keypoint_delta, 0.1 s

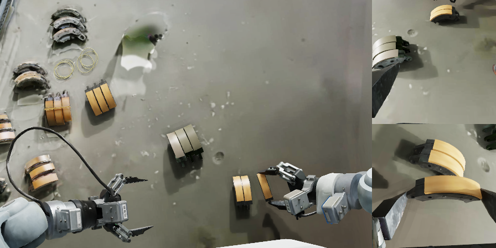R 192 1297 66, -70 71 8, -34 -43 84, 83. L -81 1210 27, 80 58 16, 13 10 -99, 101. Camera 1331, 0 99 17, 100 0 0

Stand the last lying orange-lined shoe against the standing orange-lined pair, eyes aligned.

R501506503483482500508514485 L500500500501500495500500504
